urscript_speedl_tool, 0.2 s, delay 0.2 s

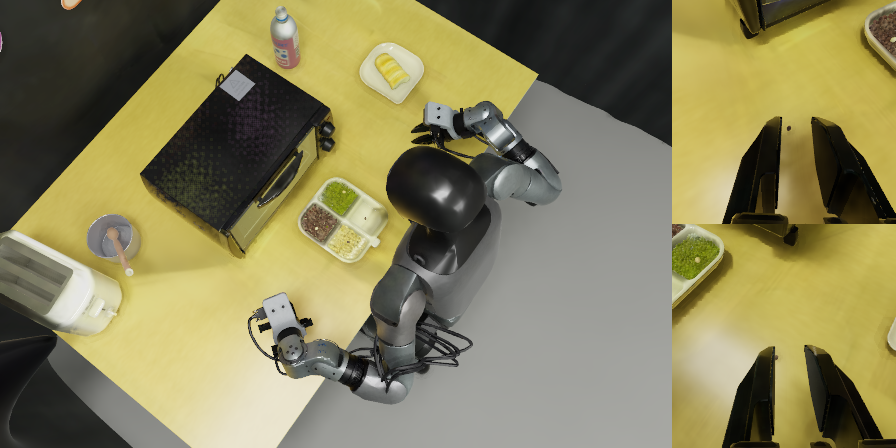R 185 1145 559, -78 63 5, 7 0 100, 19. L -119 1149 176, -27 63 73, 93 -2 36, 19. Camera 1232, 0 96 29, 100 0 0

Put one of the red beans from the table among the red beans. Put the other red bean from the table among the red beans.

speedl(in_tool([-0.023, -0.007, 0.034, 0.06, -0.17, -0.05]), a=5) # right
rq_move(200) # right
speedl(in_tool([-0.024, 0.000, 0.031, -0.05, -0.18, 0.04]), a=5) # left
rq_move(200) # left
